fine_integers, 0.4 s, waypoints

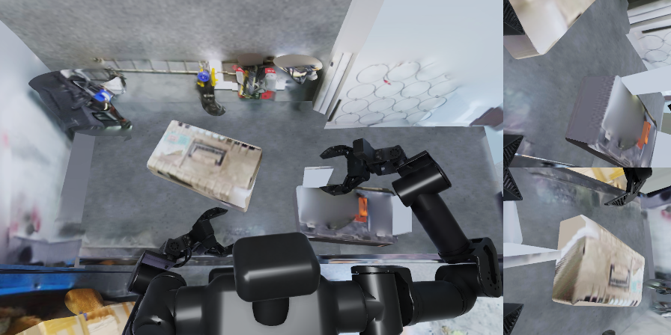R 371 -185 201, 6 79 -61, 99 -12 -6, 103. L 228 77 117, 36 -74 -57, -90 -44 0, 103. Camera 60 33 1183, 33 -1 -95, -3 -100 0
37116,-18466,20139,-17983,-15385,-8191,10300,22831,7730,11722,20480,-12843,10782,10300

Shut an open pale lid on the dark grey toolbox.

33898,-17932,20006,-17879,-15515,-7986,10300,22646,7088,5648,20335,-13002,10729,10300
